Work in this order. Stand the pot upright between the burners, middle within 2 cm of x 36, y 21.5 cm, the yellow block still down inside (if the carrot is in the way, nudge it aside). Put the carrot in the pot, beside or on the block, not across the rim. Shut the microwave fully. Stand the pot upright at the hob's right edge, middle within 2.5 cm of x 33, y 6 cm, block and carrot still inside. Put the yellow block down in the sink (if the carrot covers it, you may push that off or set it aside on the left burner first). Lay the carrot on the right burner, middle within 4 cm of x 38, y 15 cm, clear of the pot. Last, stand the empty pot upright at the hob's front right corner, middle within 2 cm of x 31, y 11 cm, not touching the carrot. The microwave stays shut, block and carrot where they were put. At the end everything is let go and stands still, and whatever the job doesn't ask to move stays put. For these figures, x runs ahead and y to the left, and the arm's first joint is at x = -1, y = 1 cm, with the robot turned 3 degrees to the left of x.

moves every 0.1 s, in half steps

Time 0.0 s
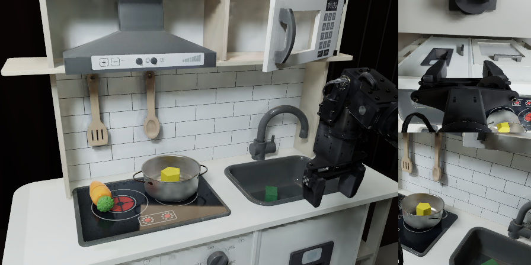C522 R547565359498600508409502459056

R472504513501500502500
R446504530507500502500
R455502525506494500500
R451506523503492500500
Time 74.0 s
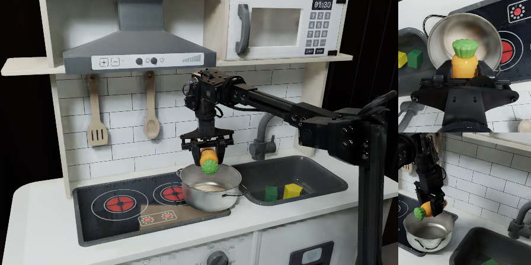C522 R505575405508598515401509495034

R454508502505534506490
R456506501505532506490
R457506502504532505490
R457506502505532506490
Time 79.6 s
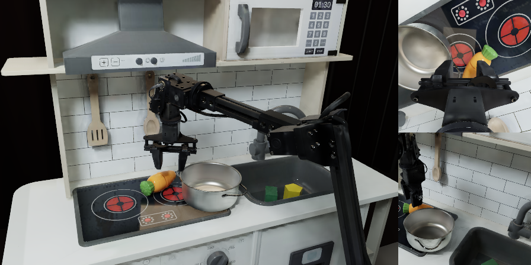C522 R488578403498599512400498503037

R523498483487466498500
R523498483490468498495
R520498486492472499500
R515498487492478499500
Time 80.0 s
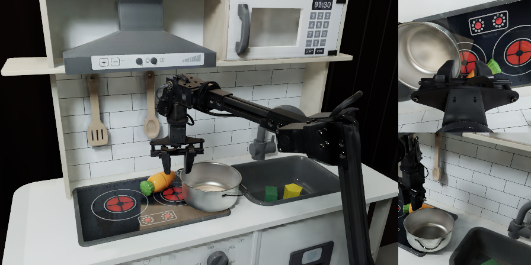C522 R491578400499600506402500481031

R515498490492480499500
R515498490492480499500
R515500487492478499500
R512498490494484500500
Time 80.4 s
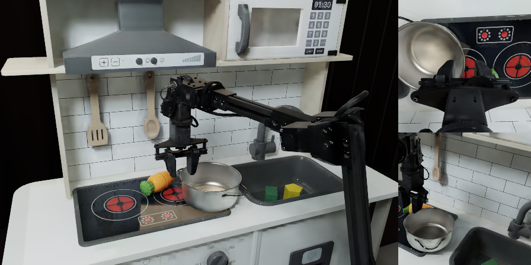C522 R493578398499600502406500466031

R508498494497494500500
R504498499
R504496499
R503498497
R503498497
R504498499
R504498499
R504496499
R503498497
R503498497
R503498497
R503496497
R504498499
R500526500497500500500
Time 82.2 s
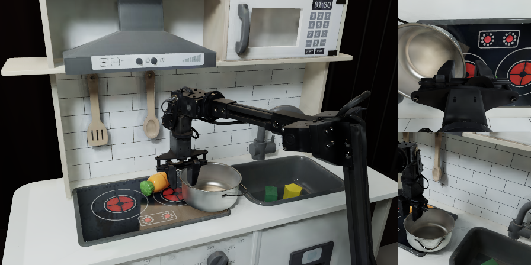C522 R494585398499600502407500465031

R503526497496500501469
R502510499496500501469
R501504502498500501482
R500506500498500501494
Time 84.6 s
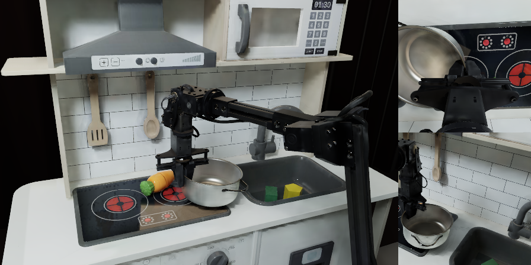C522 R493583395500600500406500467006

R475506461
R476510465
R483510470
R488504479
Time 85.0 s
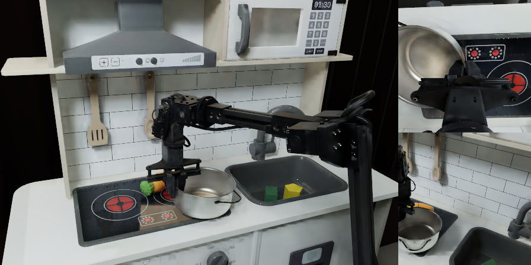C522 R490586390500600500406500466006

R491506486
R494510492498498501494
R494512492
R494514492
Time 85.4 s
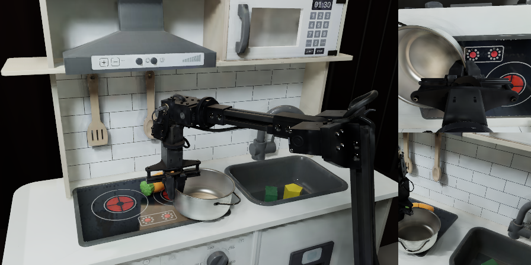C522 R490586390499600501406499466006

R494518492497500500494
R494520492
R495516494
R494514492497498500522
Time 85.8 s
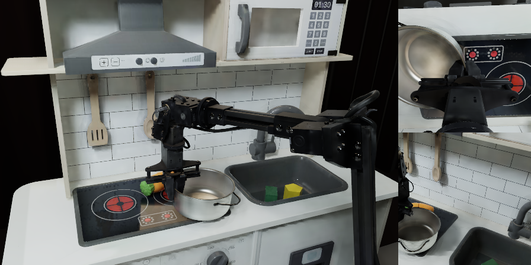C522 R490586390498600501406499466009

R495512494497498500522
R496510493497498500517
R494504492
R495502494
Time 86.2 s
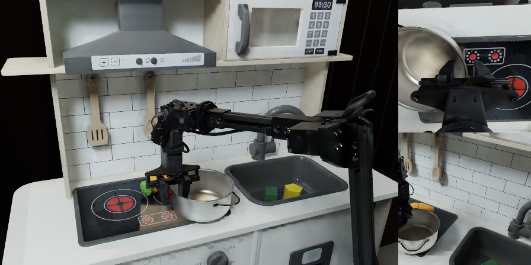C522 R490588390499600500406500466028

R495502494
R495502494
R495502494
R494502492
R495502494
R495502494
R495502494
R495502494
R494502492
R494502492
R494502492
R496502493
R494502492
R495502494
R497500497
R497500497
R497500497
R497500497
R497500497
R497500497
R496500495
hold
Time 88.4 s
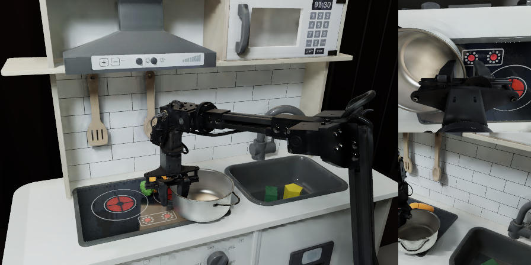C522 R489588389499600500406499466028

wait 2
R499462498501500502500
R499424498503500503500
R512416487
R523424475
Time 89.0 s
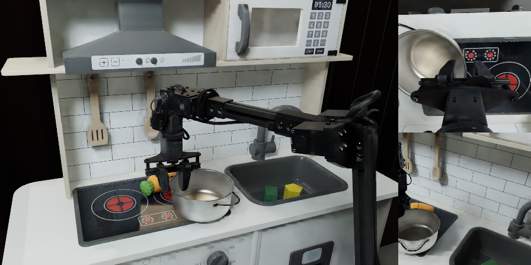C522 R491579387500600499406500465028

R538446458501500502508
R548468449501500502508
R553478442500500500505
R549478446500500500507
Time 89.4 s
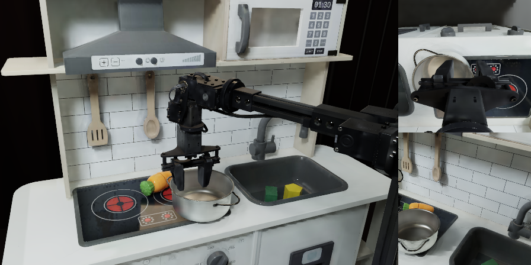C522 R499573378500600499406500465037

R541478455503502503506
R534480463
R530482470
R522486476
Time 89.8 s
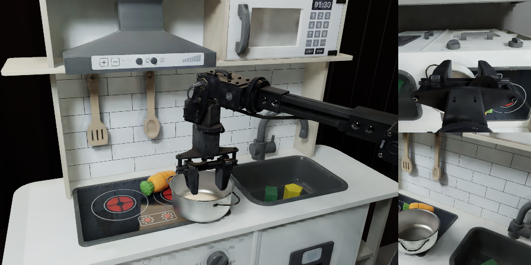C522 R505571372499600500406499465041

R519488479
R517492483
R516492484
R514494486
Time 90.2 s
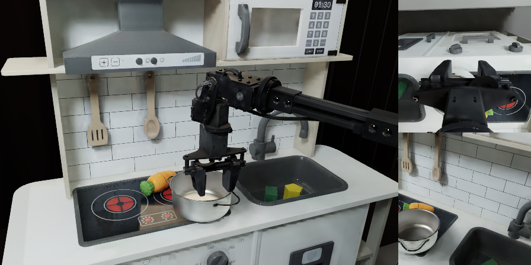C522 R507570369499600500406499465041

R514494486
R512494487
R511494488
R509496492
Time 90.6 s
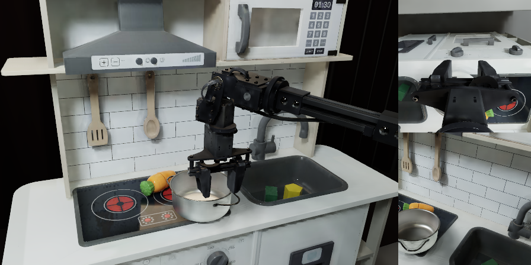C522 R509569367499600500406499465041

R506496495
R505496496
R503498497
hold
R503498497
R503498497
R503498497
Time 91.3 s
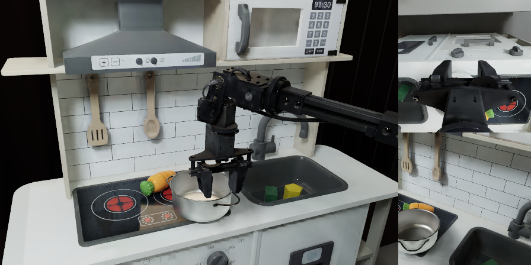C522 R509569367499600500406499465041

hold
hold
hold
hold
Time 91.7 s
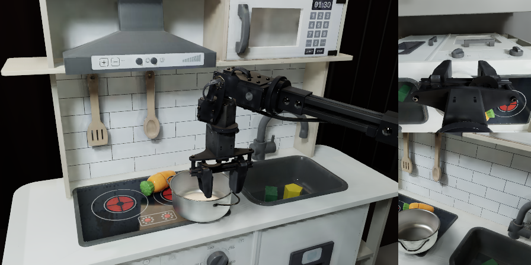C522 R509569367499600500406499466041

hold
hold
hold
hold
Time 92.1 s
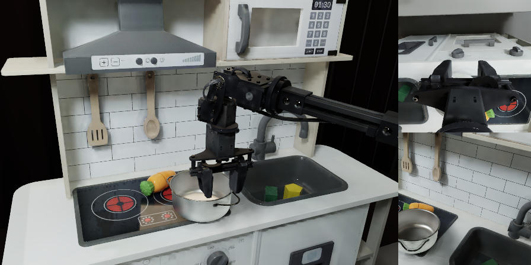C522 R509569367499600500406499466041

hold
hold
hold
hold
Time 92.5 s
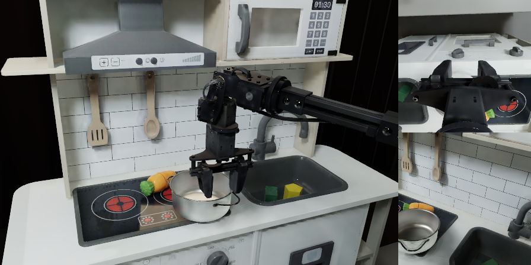C522 R509569366499600500406499466041

done
